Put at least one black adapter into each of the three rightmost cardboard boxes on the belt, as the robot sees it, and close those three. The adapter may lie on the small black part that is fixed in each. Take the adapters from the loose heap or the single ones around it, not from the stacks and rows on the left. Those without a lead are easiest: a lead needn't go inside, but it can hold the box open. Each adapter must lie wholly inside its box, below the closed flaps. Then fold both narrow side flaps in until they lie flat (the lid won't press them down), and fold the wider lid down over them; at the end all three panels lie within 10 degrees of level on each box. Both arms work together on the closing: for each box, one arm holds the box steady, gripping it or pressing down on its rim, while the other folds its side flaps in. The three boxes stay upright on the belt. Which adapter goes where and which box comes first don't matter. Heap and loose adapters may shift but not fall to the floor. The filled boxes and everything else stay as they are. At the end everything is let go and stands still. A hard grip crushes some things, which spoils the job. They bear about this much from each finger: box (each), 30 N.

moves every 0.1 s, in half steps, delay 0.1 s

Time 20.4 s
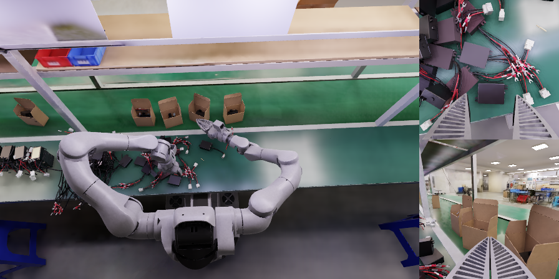C560 R484786452424520563564502577000e596732340 L451801366500600508598501479080e396656334

hold
hold
hold
hold
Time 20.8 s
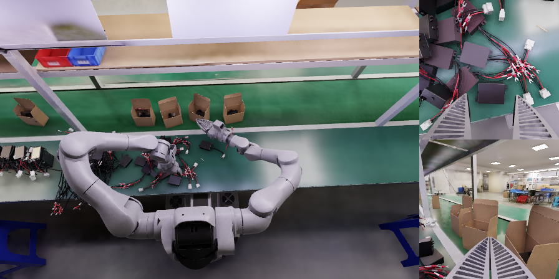C560 R484786452424519563564502577000e596732340 L451801366501600508598501479080e397656334

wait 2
L500528500
L500556500
L498570496
L500570494
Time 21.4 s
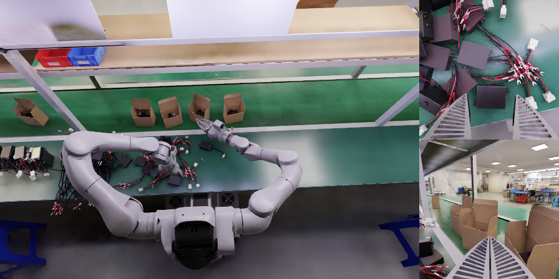C560 R484786452424519563564502577000e596732340 L451808367501600508598501479080e398659337

L500556494
L500542494
L500534498
L500532498
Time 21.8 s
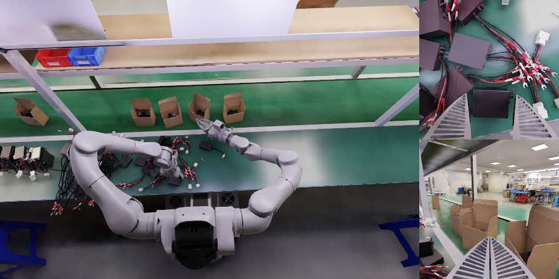C560 R484786452424519563564502577000e596732340 L451818366501600508598501480080e400665342

L498522498500500500495
L500500500500500500495
L500500500500500500490
L498504498500500500490
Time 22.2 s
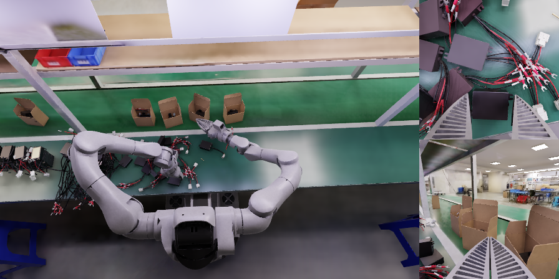C560 R484786452424519563564502577000e596732340 L452817367501600508598501480074e400666343

L498502498500500500490
L500500500500502500490
L500500500500502500490
L500500500500502500490
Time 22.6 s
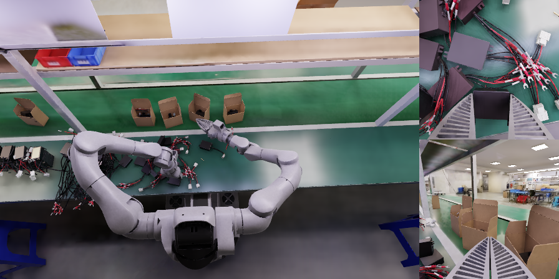C560 R484786452424519563564502577000e596732340 L451818366501600508598501480060e400666343

L500500498500500500490
L500500498500500500495
L500500500500500500519
L500502500500502500519
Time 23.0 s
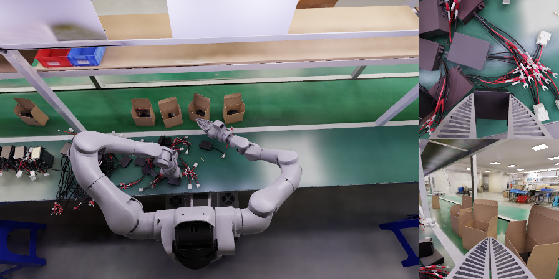C560 R484786452424519563564502577000e596732340 L451818366501600508598501480061e400666343

L500502500500502500512
hold
hold
hold
